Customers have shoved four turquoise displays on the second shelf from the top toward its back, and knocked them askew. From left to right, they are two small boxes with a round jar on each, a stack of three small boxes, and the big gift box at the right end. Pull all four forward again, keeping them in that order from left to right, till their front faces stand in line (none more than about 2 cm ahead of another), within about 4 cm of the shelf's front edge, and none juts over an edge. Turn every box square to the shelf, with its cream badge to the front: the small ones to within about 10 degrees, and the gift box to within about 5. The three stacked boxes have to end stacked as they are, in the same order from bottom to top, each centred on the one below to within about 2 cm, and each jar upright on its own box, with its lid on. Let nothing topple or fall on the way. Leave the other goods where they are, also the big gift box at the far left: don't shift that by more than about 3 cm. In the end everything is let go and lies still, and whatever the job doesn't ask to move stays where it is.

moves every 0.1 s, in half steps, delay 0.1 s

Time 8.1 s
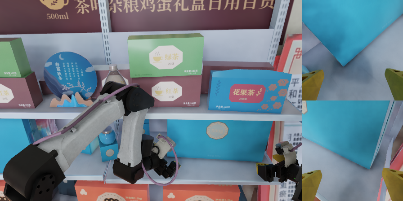C528 R610653409455529585589502546095 L517649417560540569566522429094

R503494559517504508500 L514534534
R496484550512504503500 L515528526
R486488537506506503500 L517526524494502503500
R480496534502506502500 L521524527
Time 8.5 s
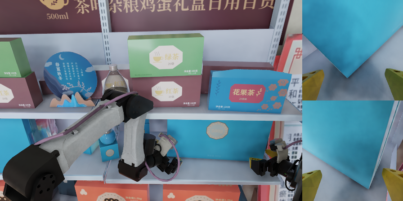C528 R608653419453520586588502548095 L520651425562536570567523429094

R487502525502508500500 L514522518494500503500
R490504513502508498500 L512524501492500503500
R483504508 L513526491492500503500
R477504505 L517524490492500503500
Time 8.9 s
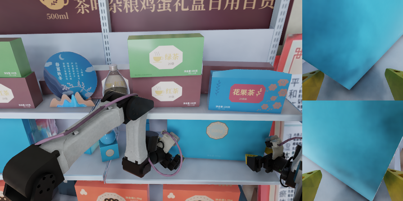C528 R606653422454520587589503546095 L523652429562535570567523429094

R472502503 L519520492494500503500
R466502500 L521516492494500503500
R468502500 L517514492494500503500
R464502500 L515516492494498503500
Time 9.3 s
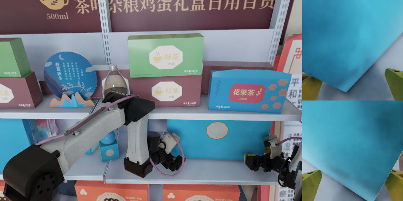C528 R606653423458520588590502543095 L525653429562536569566523429094

R458502499 L519516490494498503500
R460502497502494500500 L519514490494498501500
R460502497502492502500 L517514490
R460502495502490502500 L517512490494502499500
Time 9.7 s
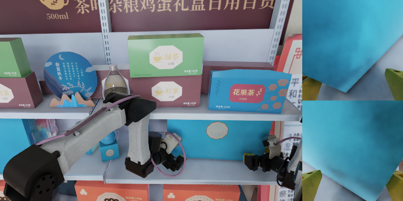C528 R606653424460521589591501541095 L525653429560537571567524430094

R462502496502490502500 L515512490494502501500
R462502496502490502500 L515512488494504501500
R460502495502490502500 L515512488494504501500
R462502496502490502500 L515510488494504499500
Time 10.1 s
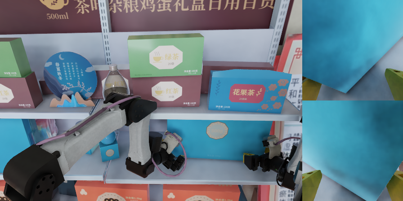C528 R605653424460521589591501540095 L525653430560537571568523431094

R464502496502490502500 L514510487496504500500
R466500494502488502500 L512508487496506500500
R466502494500488502500 L512508487496506500500
R466502494500486502500 L510508487496506500500
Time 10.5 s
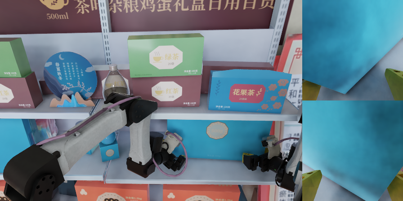C528 R605653424462520590592501539095 L526653430559537572569523431094

R466500494500486502500 L510508487496506500500
R466500494500486504500 L510508487496506502500
R466500494500486504500 L508508487498506502500
R468500494500486504500 L508508487498506502500
R466500494500486504500 L507508489498506502500
R466500494500486504500 L507508489498506502500
R466500494500486504500 L507508489498506502500
R466500494500486504500 L507506489498506500500
R466500494500486502500 L507506489498506500500
R468500494500486504500 L505506489498506500500
R466500494500486504500 L505506489
R468500494500486504500 L505506489
R467500492500486504500 L505506489
R466500494500486504500 L505506489
R466500494500486504500 L505506489
R467500492500486504500 L505506491
R469500490500486504500 L508506485498506502500
R469500486500486504500 L510506481496506502500
R470498477500484504500 L510506469496504502500
R470498464500484504500 L509506455496504502500
R469496452502484504500 L507504438496504504500
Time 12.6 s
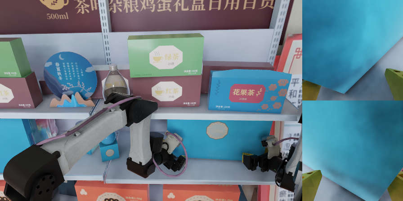C528 R605653424462520590592500538095 L525654429559538571569523431095

R471494440502482504500 L510498429496506502500
R469494434502480504500 L514488429496506502500
R467492432502478504500 L515480435
R465490432501478506500 L516472443
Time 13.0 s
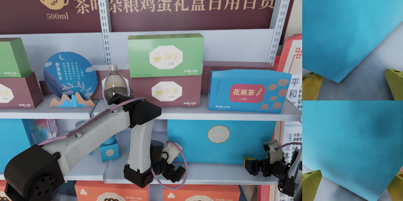C528 R605654417464521591593499537095 L524658417558544568567522429095

R465488432501476506500 L516462451502500496500
R463486431501476506500 L517456456505500494500
R463486431503474506500 L517452460507498495500
R465484436503474506500 L516450470509498493500
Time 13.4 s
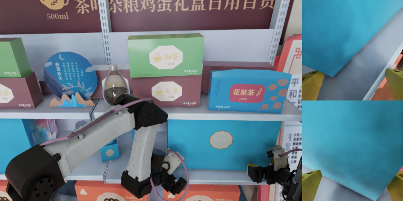C528 R605654409464523591593499537095 L523661405558549565565520426095

R465484440505474509500 L518442482511496491500
R463484450505476509500 L520436500514496487500
R476484463505480507500 L497428544520480486500
R493486477504488504500 L478422584526466485500
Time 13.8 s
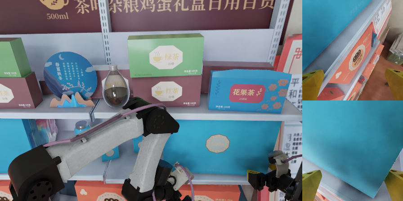C528 R600654402457521588590501544095 L529664387565556551552516416095

R502488484504492502500 L475420598528462485500
R515488490502494502500 L464420601528464487500
R525488493 L452422601525464489500
R535488496 L442422604525464489500
